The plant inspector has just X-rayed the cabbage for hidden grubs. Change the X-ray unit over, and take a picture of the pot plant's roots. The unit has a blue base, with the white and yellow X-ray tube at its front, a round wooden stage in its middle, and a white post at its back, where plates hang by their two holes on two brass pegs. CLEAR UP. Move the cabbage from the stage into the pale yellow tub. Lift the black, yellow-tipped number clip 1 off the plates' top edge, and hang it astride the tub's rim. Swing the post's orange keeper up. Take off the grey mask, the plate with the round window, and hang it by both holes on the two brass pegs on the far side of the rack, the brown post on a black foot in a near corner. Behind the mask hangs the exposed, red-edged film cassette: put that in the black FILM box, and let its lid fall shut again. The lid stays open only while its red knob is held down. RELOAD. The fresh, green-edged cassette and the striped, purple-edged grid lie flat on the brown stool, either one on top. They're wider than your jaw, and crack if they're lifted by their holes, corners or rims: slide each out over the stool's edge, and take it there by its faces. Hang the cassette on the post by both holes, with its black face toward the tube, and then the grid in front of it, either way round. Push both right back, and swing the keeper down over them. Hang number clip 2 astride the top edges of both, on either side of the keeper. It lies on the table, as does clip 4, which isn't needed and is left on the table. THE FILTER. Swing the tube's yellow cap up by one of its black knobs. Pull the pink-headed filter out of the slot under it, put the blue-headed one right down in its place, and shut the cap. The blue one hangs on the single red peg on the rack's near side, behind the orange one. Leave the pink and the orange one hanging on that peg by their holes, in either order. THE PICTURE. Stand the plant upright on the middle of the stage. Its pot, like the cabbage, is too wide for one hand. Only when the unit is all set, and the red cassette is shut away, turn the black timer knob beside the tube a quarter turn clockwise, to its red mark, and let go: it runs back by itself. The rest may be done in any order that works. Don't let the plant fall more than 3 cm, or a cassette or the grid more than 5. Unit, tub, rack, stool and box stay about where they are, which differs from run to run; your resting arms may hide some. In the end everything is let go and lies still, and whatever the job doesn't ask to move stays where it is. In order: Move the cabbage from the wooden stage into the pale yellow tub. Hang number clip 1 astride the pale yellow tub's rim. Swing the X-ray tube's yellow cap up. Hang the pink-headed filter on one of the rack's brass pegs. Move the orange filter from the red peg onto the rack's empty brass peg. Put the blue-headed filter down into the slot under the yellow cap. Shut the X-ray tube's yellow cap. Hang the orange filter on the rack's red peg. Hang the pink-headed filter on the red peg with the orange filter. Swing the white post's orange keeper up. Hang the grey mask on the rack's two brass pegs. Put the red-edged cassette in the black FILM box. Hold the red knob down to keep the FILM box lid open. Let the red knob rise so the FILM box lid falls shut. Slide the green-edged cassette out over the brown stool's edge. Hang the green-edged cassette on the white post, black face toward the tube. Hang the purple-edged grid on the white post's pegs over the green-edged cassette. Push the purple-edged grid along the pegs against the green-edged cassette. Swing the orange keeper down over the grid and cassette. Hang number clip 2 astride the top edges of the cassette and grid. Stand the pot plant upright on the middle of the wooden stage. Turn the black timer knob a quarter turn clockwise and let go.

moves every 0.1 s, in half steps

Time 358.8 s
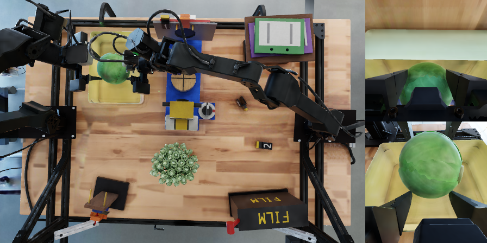C588 R450671295425567503505501600058 L427673296551586498503501600060

R499490499503500503505 L499498499
R501490499 L497496500
R501490501
R503494500500500503505 L496498501500500500507
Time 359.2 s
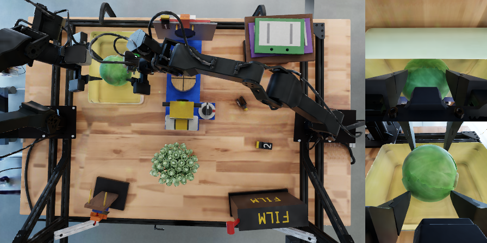C588 R451670295424565503504500600062 L427672295553585497505501600060

R504494502499500501505 L493500501501500501507
R506494500 L492500500501500501505
R504494502 L494500500
R501494501
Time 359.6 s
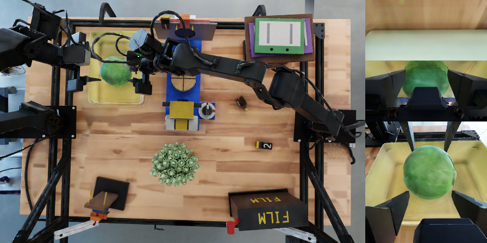C588 R452671294424565503504500600066 L426672295553585497505501600065

R497496500
R496492501
R497494500
R497494500
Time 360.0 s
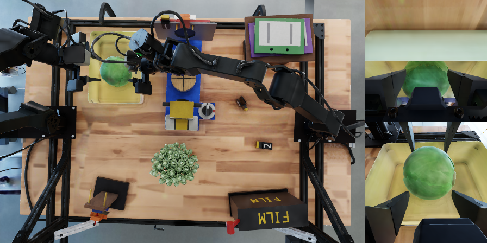C588 R452670295424565503504500600066 L426672295553585497505501600065

R497494500
R496492501
R497492500
R499496501
